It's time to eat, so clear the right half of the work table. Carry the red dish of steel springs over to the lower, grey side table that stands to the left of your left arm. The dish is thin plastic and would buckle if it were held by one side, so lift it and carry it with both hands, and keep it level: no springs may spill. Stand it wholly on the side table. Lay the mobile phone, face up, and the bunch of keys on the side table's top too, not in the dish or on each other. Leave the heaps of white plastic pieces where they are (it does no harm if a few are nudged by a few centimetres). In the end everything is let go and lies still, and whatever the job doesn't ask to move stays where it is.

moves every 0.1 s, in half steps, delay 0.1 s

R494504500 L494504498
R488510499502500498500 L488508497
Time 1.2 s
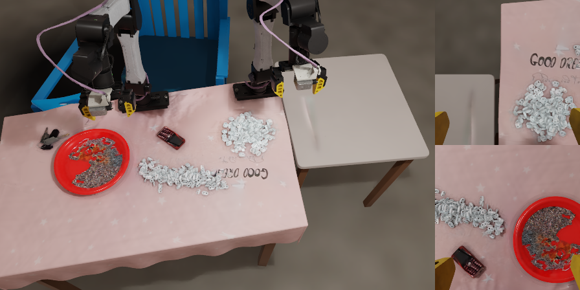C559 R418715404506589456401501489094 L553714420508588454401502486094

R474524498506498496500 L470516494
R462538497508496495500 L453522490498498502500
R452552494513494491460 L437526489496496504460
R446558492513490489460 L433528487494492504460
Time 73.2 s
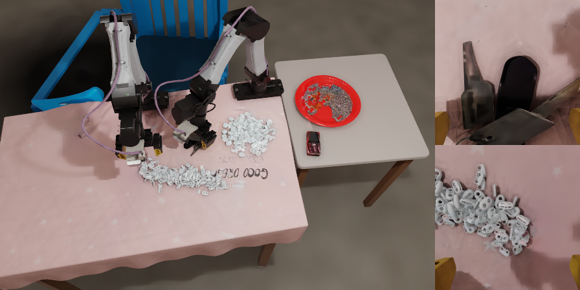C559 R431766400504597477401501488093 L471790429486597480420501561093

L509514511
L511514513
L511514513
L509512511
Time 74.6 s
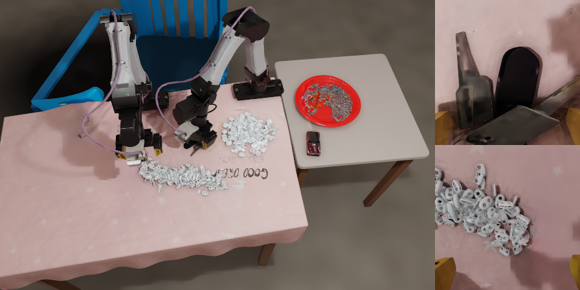C559 R431766400504597477401501488093 L472792430487597481422501562088

L500498500500500500491
L500498500500500500491
L500498500500500500491
L500498500500500500491
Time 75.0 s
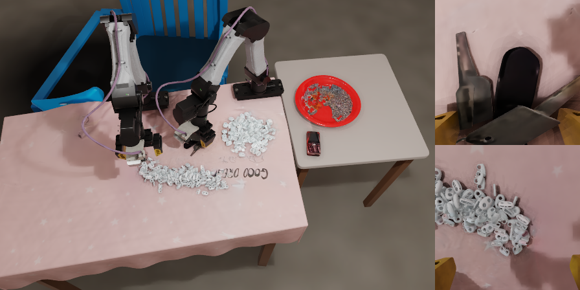C559 R431766400504597477401501488093 L472792430487597481422501562076

L500498500500500500491
L500498500500500500495
L500500500500500500495
L500500500500500500495
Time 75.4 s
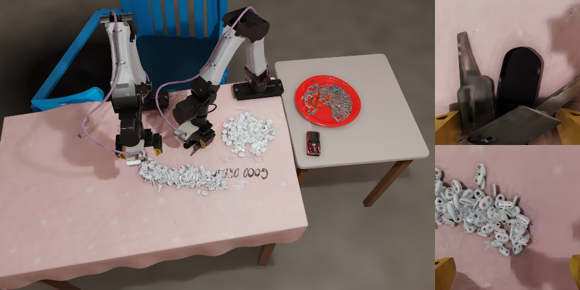C559 R431766400504597477401501488093 L472792430487597481422501562073

L500498500500500500506
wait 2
L500494500
L500488500
L504468498500496500500
L506450496
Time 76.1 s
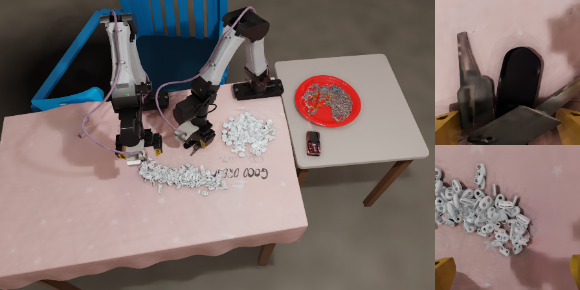C559 R431766400504597477401501488093 L472792430487597482422501562073

L517428489498486502500
L522412480496478504500
L540420473496466504500
L556434470498458502500
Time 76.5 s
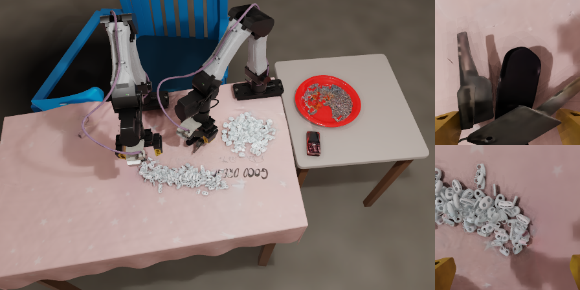C559 R431766400504597477401501488093 L475784430488598482418500557073

L574456471498452498500
L580470470498448498500
L580476470496446498500
L584484472496444498500
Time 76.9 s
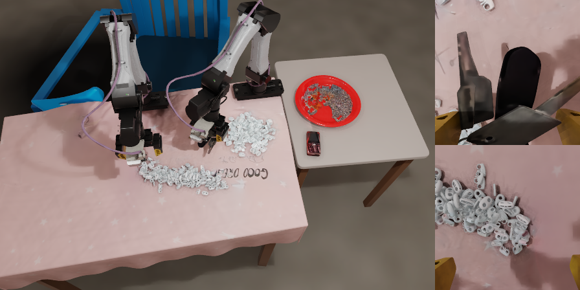C559 R431766400504597477401501488093 L486779425492598480407500536073

L588490476496444498500
L590492479496444498500
L592492479496444498500
L592490481496446498500
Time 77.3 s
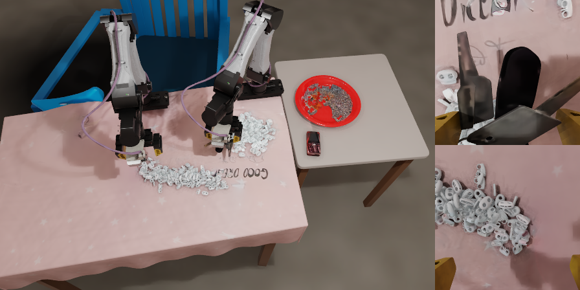C559 R431766400504597477401501488093 L500778421499598479400500508073

L592490483496446498500
L591490487496446498500
L593492489496446496500
L593492491496446496500
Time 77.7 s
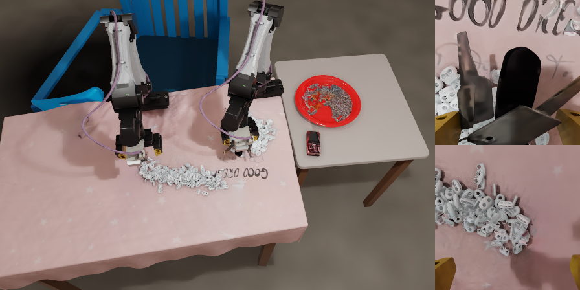C559 R431766400504597477401501488093 L514778418504598480402500479073

L595492493496448496500
L595492495496448496500
L594492497496448496500
L594492499496448496500
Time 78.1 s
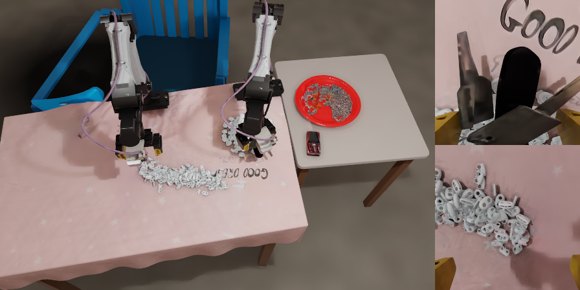C559 R431766400504597477401501488093 L529778417510598482412500453073

L594492501498448494500
L594492501498448494500
L592492501498448494500
L594490499498448494500
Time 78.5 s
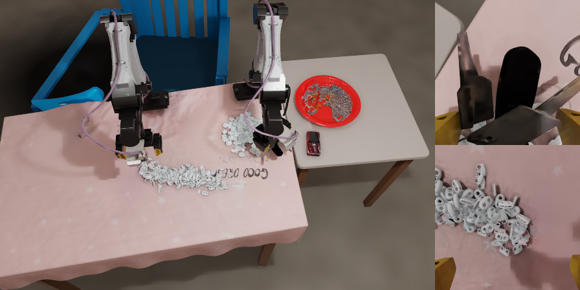C559 R431766400504597477401501488093 L544778418515598485428500430073

L594490499498448494500
L594490501498448494500
L594490505498448494500
L594492507500448494500
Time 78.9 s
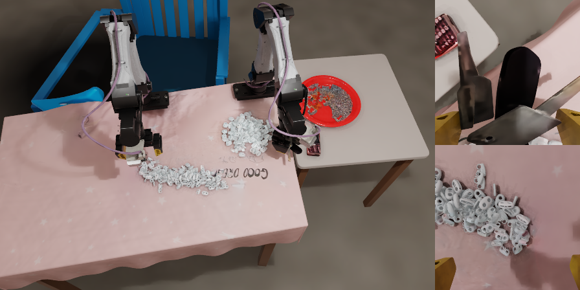C559 R431766400504597477401501488093 L558778418519598489450500413073

L593492511500448494500
L595494513500448494500
L593496517500448494500
L593500519502448494500
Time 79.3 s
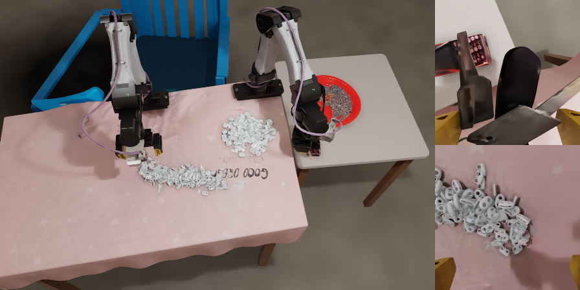C559 R431766400504597477401501488093 L571778420521598494472500404073

L591506521502448494500
L591510523502448494500
L588516525502448494500
L588520525502448494500
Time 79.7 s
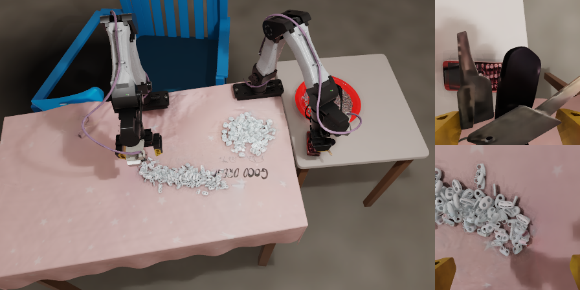C559 R431766400504597477401501488093 L587780424521598501503500400073

L584528524502450494500
L582532524503452492500
L578540524501454492500
L577546522501456492500
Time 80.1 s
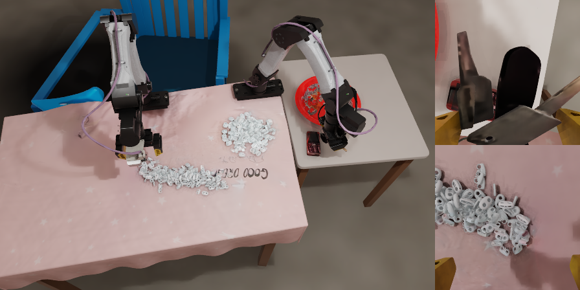C559 R431766400504597477401501488093 L598786429519598508528502404073

L571554519501460492500
L563558515501466490500
L546540507501476490500
L536536505501482490500
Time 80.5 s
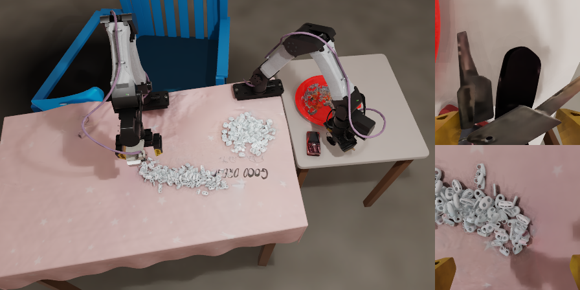C559 R431766400504597477401501488093 L607796433516598512546503411073

L532534502501486490500
L532538502501488492500
L524530506503490492500
L520526503503492492500
